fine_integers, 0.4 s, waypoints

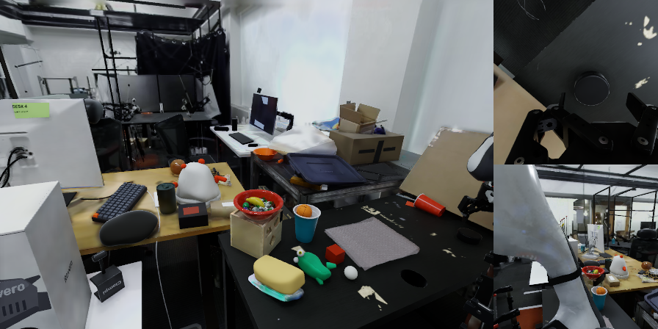R 261 -548 88, 5 -9 -99, 86 51 -1, 88. Camera 239 595 597, 72 -60 -35, -64 -77 0
26150,-54839,8846,15075,26518,-876,8815

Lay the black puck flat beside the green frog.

27637,-56985,6074,15083,26153,-1126,8860
